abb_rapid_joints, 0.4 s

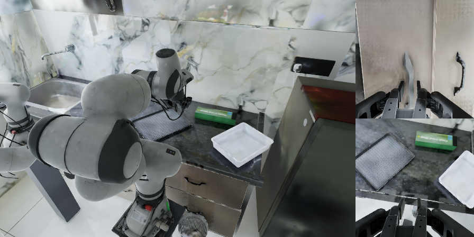R joints 11 -56 -1 -166 -4 133 -5, 355 -408 329, 38 4 -93, 28 -96 7, 30. L joints 28 -91 -132 -122 -22 154 -20, 234 32 -99, 87 11 -48, -48 -6 -88, 29. Camera -370 -802 896, 70 39 -60, 48 -87 -1
T_ROB_R: MoveAbsJ [11.3,-55.6,-1.4,-166.4,-3.8,132.8,-5.2], vmax, fine, tool0;
T_ROB_R: g_MoveTo 29.6;
T_ROB_L: MoveAbsJ [27.5,-90.8,-132.1,-121.8,-22.1,154.3,-20.4], vmax, fine, tool0;
T_ROB_L: g_MoveTo 29.3;

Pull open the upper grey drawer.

T_ROB_R: MoveAbsJ [16.4,-46.2,2.1,-164.8,-2.3,137.7,-4.4], vmax, fine, tool0;
T_ROB_R: g_MoveTo 29.9;
T_ROB_L: MoveAbsJ [29.2,-87.7,-132.6,-122.8,-18.5,154.8,-22.3], vmax, fine, tool0;
T_ROB_L: g_MoveTo 0.0;
